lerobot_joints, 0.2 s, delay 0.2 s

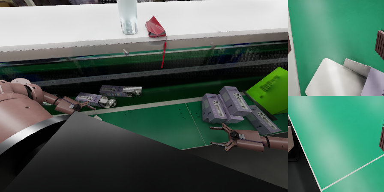R joints -114 38 104 -108 116 71 -83, 323 -284 112, 2 82 -57, 100 -2 0, 81. L joints -42 -74 41 -130 -99 94 79, 202 438 110, 15 -71 -69, -98 -21 0, 81. Torso joints 108. Base. Head 19 53. Camera 57 22 681, 57 21 -79, 33 -94 -1
{"right_j1.pos": -114.4, "right_j2.pos": 38.2, "right_j3.pos": 104.0, "right_j4.pos": -107.8, "right_j5.pos": 116.4, "right_j6.pos": 70.5, "right_j7.pos": -83.1, "right_grip.pos": 99, "left_j1.pos": -42.4, "left_j2.pos": -74.0, "left_j3.pos": 41.0, "left_j4.pos": -130.0, "left_j5.pos": -99.2, "left_j6.pos": 93.5, "left_j7.pos": 79.4, "left_grip.pos": 99, "t1.pos": 108.1, "forward.pos": 0.0, "left.pos": 0.0, "turn_left.pos": 0.0, "pan.pos": 19.5, "tilt.pos": 52.6}

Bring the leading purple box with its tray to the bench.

{"right_j1.pos": -114.4, "right_j2.pos": 38.2, "right_j3.pos": 104.0, "right_j4.pos": -107.8, "right_j5.pos": 116.4, "right_j6.pos": 70.5, "right_j7.pos": -83.1, "right_grip.pos": 99, "left_j1.pos": -44.6, "left_j2.pos": -72.9, "left_j3.pos": 42.4, "left_j4.pos": -130.0, "left_j5.pos": -97.7, "left_j6.pos": 92.3, "left_j7.pos": 77.1, "left_grip.pos": 99, "t1.pos": 108.1, "forward.pos": 3.2, "left.pos": 0.8, "turn_left.pos": -0.1, "pan.pos": 19.4, "tilt.pos": 52.6}
